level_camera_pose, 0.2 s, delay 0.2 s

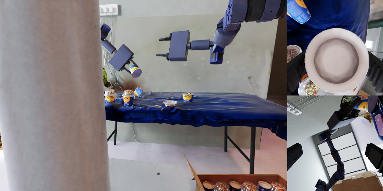R 88 -101 872, -88 0 47, -18 93 -33, 82. L -64 18 1007, 74 67 -2, 66 -73 -18, 55. Camera 217, 0 18 98, 100 0 0
R522475468412500547482593467082 L484505502574567498566427482055

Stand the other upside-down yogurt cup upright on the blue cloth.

R522474468411500546482593467082 L487496499582556491557418510051
